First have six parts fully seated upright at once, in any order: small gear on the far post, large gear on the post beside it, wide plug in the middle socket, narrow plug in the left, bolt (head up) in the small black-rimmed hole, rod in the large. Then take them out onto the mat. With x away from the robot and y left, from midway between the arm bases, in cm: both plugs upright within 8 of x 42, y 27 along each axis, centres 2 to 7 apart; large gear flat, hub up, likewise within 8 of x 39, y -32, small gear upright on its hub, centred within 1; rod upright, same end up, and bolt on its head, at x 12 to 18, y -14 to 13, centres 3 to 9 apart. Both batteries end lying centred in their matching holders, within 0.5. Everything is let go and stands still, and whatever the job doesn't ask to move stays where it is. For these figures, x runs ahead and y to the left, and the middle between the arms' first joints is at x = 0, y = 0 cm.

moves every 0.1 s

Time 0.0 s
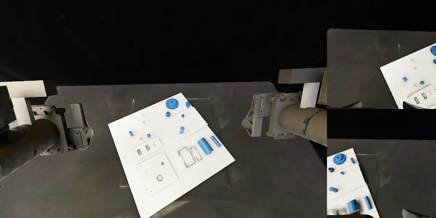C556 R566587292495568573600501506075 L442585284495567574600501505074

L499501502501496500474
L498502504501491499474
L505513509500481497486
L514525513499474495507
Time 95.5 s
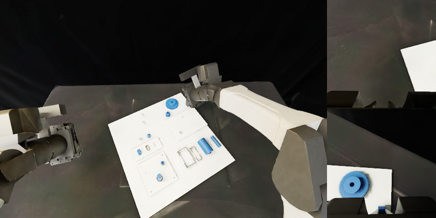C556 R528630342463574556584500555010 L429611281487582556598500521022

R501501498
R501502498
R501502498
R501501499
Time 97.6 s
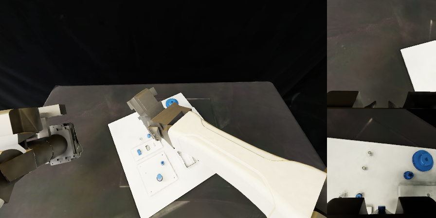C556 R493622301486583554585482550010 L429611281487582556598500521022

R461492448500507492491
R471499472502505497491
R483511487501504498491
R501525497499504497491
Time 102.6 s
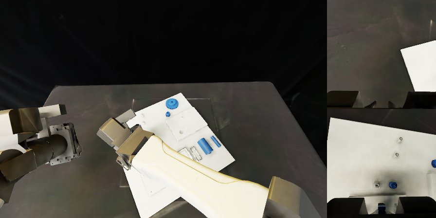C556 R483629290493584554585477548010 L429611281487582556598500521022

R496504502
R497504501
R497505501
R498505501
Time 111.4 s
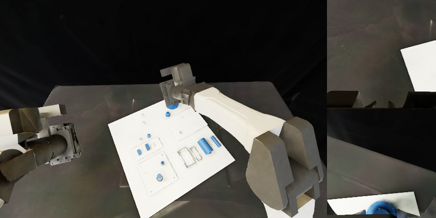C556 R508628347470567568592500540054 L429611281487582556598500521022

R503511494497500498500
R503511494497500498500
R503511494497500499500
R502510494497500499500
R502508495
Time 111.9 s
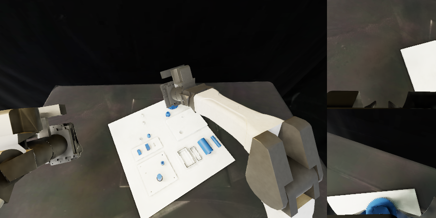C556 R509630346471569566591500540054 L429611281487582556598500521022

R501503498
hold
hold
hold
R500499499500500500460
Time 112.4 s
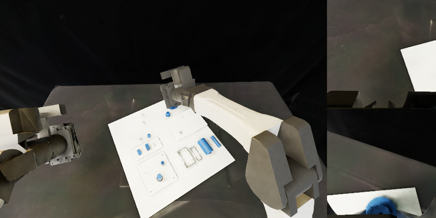C556 R509630345471569566591500540047 L429611281487582556598500521022

R500499499500500500460
R500500499500500500460
R500500499500500500471
R500500499500500500472
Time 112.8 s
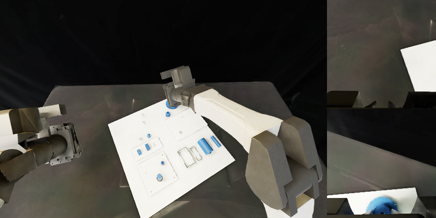C556 R509630345471569566591500540030 L429611281487582556598500521022

R500500499500500500472
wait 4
R502497496498500499490
R503493493496500498490
R501477495498500499490
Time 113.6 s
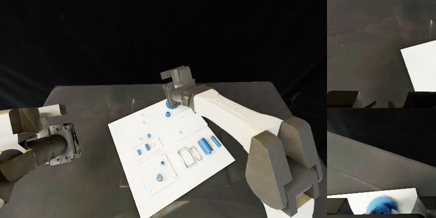C556 R509630345471569566591500540030 L429611281487582556598500521022

R500460498499500500490
R487452498506497503490
R473445499514495507490
R453448483520490511490
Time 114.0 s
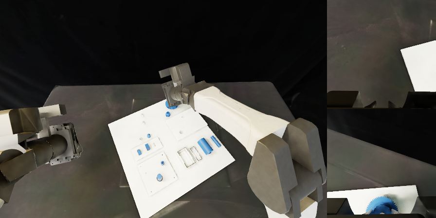C556 R507627342470570565591500542030 L429611281487582556598500521022

R436449469524486514490
R426454458524484515490
R422455455525483516490
R436459464521486515490
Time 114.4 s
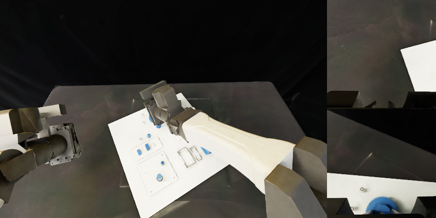C556 R488627321454561565581499558030 L429611281487582556598500521022

R451462475518489513490
R468464493514494511490
R471468498511494512490
R472471499509495511490
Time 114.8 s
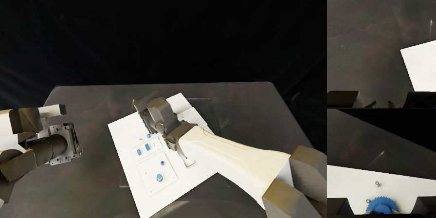C556 R485629317452557567580496560030 L429611281487582556598500521022

R472475499508494511490
R473476498507494510490
R473476498506494510490
R473476498506494509490
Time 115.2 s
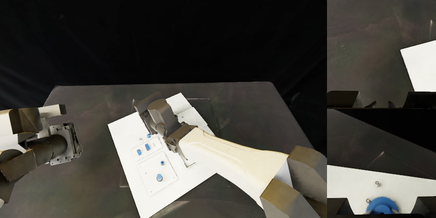C556 R485629317452556568580496560030 L429611281487582556598500521022

R473476498506494509490
R473476498505494509490
R473476498505494509490
R473476498506494509490
R473476498506494509490
R474476498505494509490
R474476498505494509490
R482480497503496506490
R491484495500497502490
R498481496499499500490
R505478496497500497490
R503470497498500498490
R501462501500500500490
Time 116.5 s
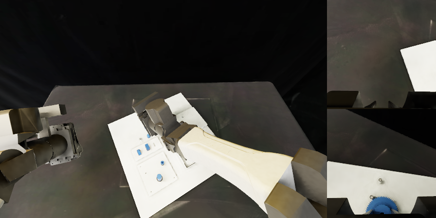C556 R485628315452559565579496562030 L429611281487582556598500521022

R502460507503501502490
R502460510504502503490
R503465511505503503490
R507472511504504502490
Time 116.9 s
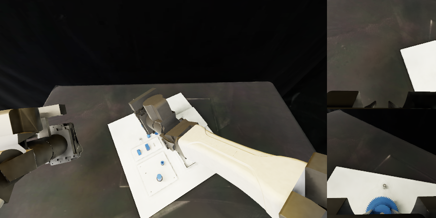C556 R482623315449557564577497564030 L429611281487582556598500521022

R510478510503505501490
R510480510502505500490
R511480510502505500490
R511481510503505500490
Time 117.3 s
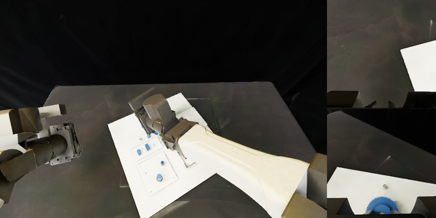C556 R482622315449557564577498563030 L429611281487582556598500521022

R510481510503504500490
R507485507502503500490
R507493507501503499490
R507501505500503499490
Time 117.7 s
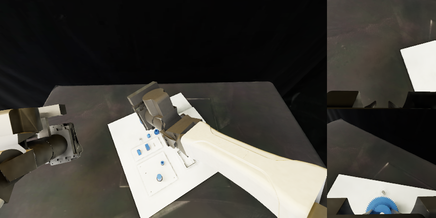C556 R482616316449554567578497562030 L429611281487582556598500521022

R507507502
R504508500
R502507499
R500507498
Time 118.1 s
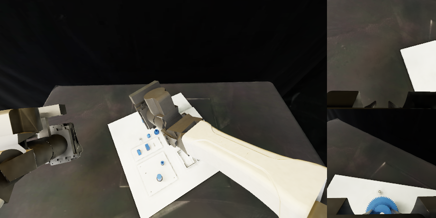C556 R484616317450555568579497561030 L429611281487582556598500521022

R500507498
R500506498
R500506498
R500506498
R500506498
R500505498
R500503499
R499502500
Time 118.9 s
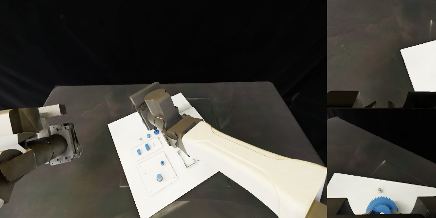C556 R484618316451555567579497561030 L429611281487582556598500521022

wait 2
R497500501501499501490
R495499502
R491498502503498503490
R486497502504497505490
R482499502505496507490
R480502501505495507490
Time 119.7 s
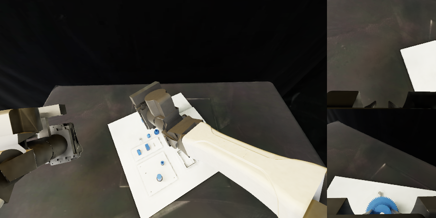C556 R483616318449552569579497561030 L429611281487582556598500521022

R480505500504495506490
R480508497502495505490
R483509497501496504490
R488511497501497503490
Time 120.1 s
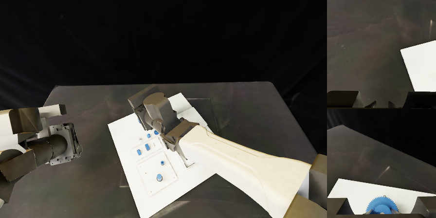C556 R480618317446548569578499562030 L429611281487582556598500521022

R491513498501497502490
R493516498500497502490
R493514498
R493511498500498501490
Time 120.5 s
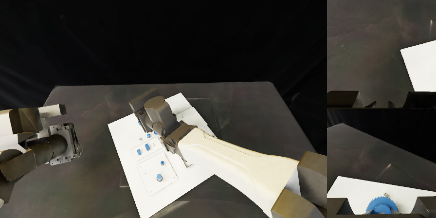C556 R480622317445549568578499563030 L429611281487582556598500521022

R493507499
R493504499
R494503499
R494503499
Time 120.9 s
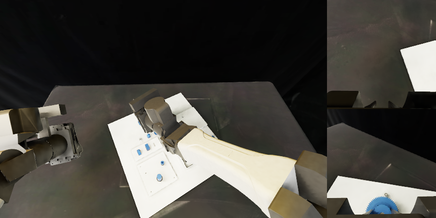C556 R479622317445548568578499563030 L429611281487582556598500521022

R494504498
R494504498
R495504498
R496504498
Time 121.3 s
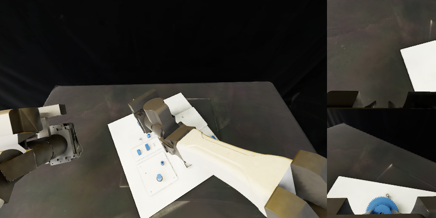C556 R478623317445548568577499563030 L429611281487582556598500521022

R498502499
hold
hold
hold
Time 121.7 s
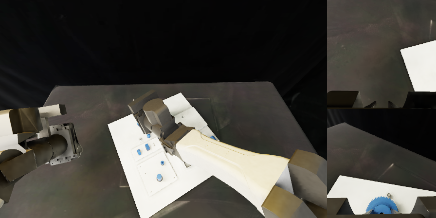C556 R478623317444548568577500564029 L429611281487582556598500521022

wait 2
R500502500499500499490
R499504499
R499506499
R499508498498499499490
R499508498
R499508498498499499490
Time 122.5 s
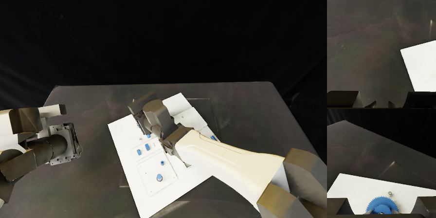C556 R478625316444549567576500565029 L429611281487582556598500521022

R500506499
R500504499
R500503499
R500503499
R499504500
R499504501500500500490
R498505502
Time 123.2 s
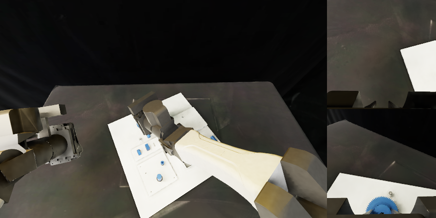C556 R477626316443549567576500565029 L429611281487582556598500521022

R498506502
R499505501
R500505500
R500504499
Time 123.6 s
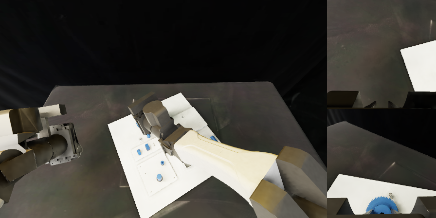C556 R477626317443548567576500565029 L429611281487582556598500521022

R500504499
R500503499
R500503499
R500503499
R500501498
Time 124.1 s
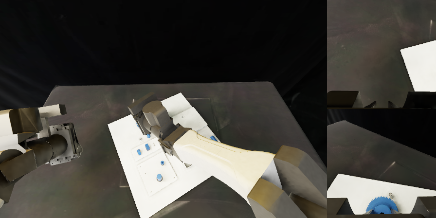C556 R477627317443548567576500565029 L429611281487582556598500521022

hold
hold
hold
hold
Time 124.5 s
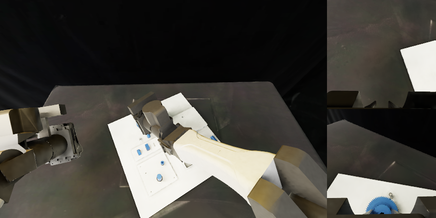C556 R477627317444549567576500565029 L429611281487582556598500521022

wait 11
R502506498498500498490
R503511498496500496490
R503513497493500494490
R504516496491500492490
R504517495489500491490
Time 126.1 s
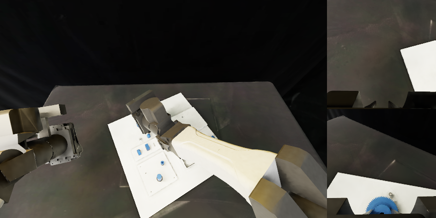C556 R477627317446553565576500564029 L429611281487582556598500521022

R505518495489500490490
R505520494488500489490
R506521494487500489490
R504519496488500489490
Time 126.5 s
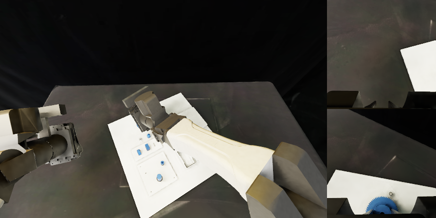C556 R476627318450563560576500564029 L429611281487582556598500521022

R502516498489500490490
R501514500493500494490
R499511502497500498490
R499508501
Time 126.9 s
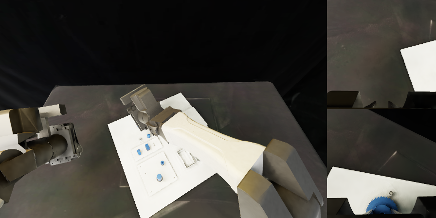C556 R476629318453568556577500564029 L429611281487582556598500521022

R499506501
R499506501
R499506501
R499506501
R499506501
R499506501
R499506501
R499503501
hold
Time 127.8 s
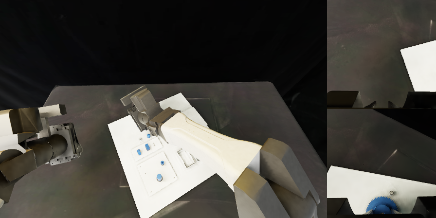C556 R476630318454569556577500564029 L429611281487582556598500521022

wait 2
R500499500500500500514
R500499499500500500511
R500499499500500500515
R500498501
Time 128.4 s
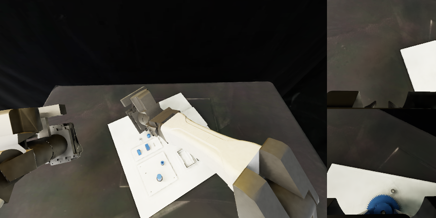C556 R476631317454570554576500565043 L429611281487582556598500521022

R500496503
R500496503
R500496503
R500496503
R501495501500501500500
R503494499499501499500
R504483499
R504473498
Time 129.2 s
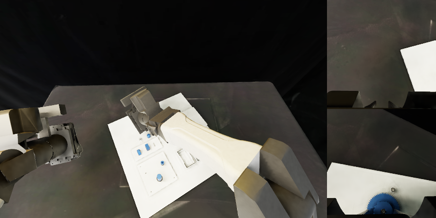C556 R477631316455572553576501565043 L429611281487582556598500521022

R501463502501501500487
R497454507504501503487
R497454508508500506495
R497458505510500508500
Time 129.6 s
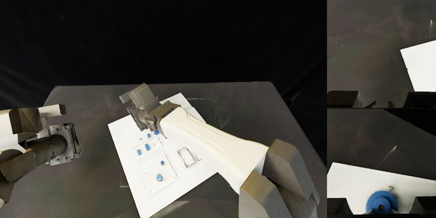C556 R478628316457574552577500564031 L429611281487582556598500521022

R510461495511500509500
R521461486513501510500
R533464478513501509500
R537464478513502510500
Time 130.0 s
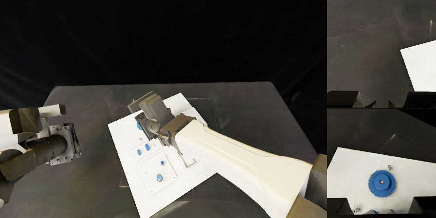C556 R487627305456573552577501564030 L429611281487582556598500521022

R533467483513502509500
R531470487512503508500
R522473498511503507500
R515476504510503506500
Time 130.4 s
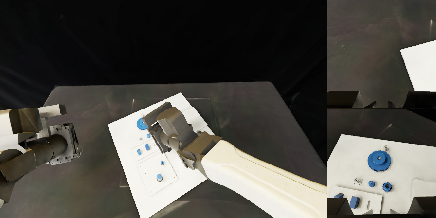C556 R497626295455571554577501564030 L429611281487582556598500521022

R506476511509502505500
R503477513509502505500
R502477513509501504500
R502477513508502504500
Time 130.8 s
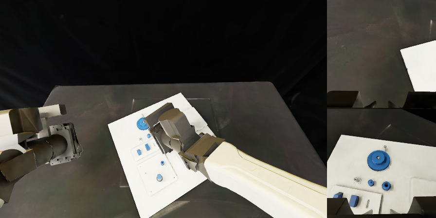C556 R497626295454570555577501563030 L429611281487582556598500521022

R503477512508502504500
R503477512508502504500
R503479511508501504500
R502485508506501503500
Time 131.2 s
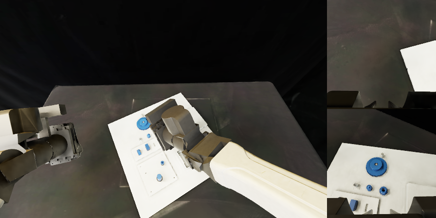C556 R498620298452565559578501563030 L429611281487582556598500521022

R501495504
R501503501
R501506498
R501505498
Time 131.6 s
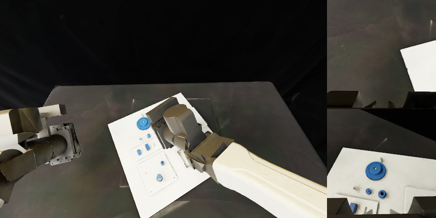C556 R497619299451563560578500563030 L429611281487582556598500521022

R501505499
R500504499
R500503499
R500503499
R500503499
R500503499
R500503499
R500503499
R500503499
R500503499
R500503499
R500503499
R500503499
hold
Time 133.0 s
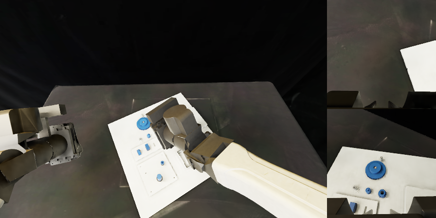C556 R498620299451564560578500563030 L429611281487582556598500521022

hold
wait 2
R498501504
R496502507
R488508516
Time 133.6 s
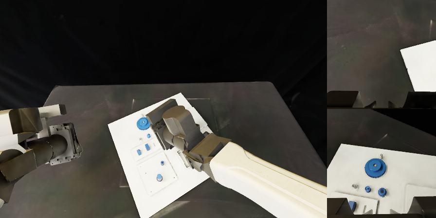C556 R498622299452566559578500563030 L429611281487582556598500521022

R479510526
R477508529503500502500
R478504527504500503500
R484498520505500504500
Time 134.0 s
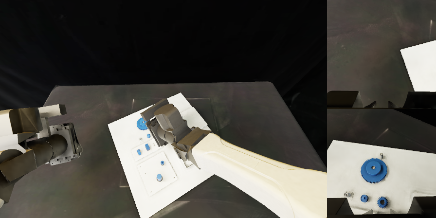C556 R493630304454569556578500563030 L429611281487582556598500521022

R487493517506500504500
R490492514506500504500
R491494512506500504500
R492494511505500504500
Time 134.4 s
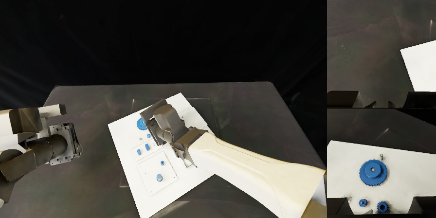C556 R492632305454568557578500563030 L429611281487582556598500521022

R493495509504500503500
R494494508504500503500
R494493507504500503500
R495492507504500503500
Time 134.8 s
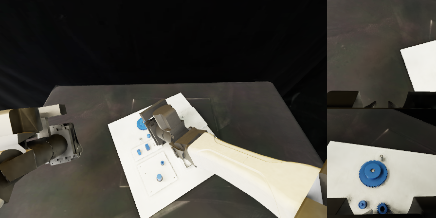C556 R492633306454568557578500563030 L429611281487582556598500521022

R495492507504500503500
R495493506503500503500
R495493506503500503500
R496494505503500502500
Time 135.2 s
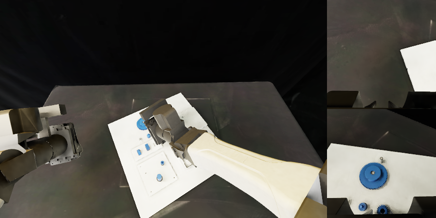C556 R491632306453566558578500563030 L429611281487582556598500521022

R497495504
R498497503
R499498502
hold
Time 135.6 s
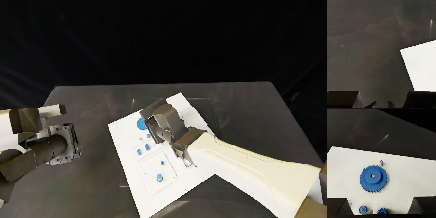C556 R491631307452565559578500563030 L429611281487582556598500521022

hold
R500499501500500500470
R500499501500500500470
R500500500500500500484
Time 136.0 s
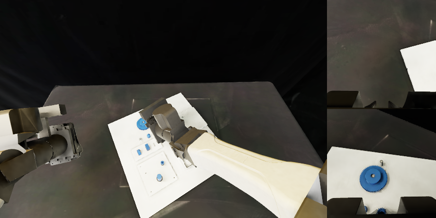C556 R491631307452565559578500563012 L429611281487582556598500521022

R499499500500500500489
R500499500500500500489
R500499500500500500489
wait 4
R502498497498500499490
R505495495497500497490
R503478496498500498490
R502461498
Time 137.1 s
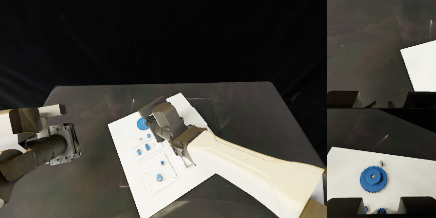C556 R491629307453566558578500563012 L429611281487582556598500521022

R492453510505500504490
R483448521512500509490
R472458533517500514490
R464467544521500516490
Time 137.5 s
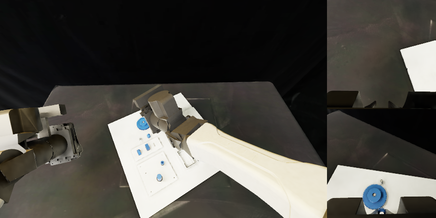C556 R485618314448557564578500563012 L429611281487582556598500521022

R463481546519500515490
R467496541515500512490
R480508525509500507490
R489510513505500504490
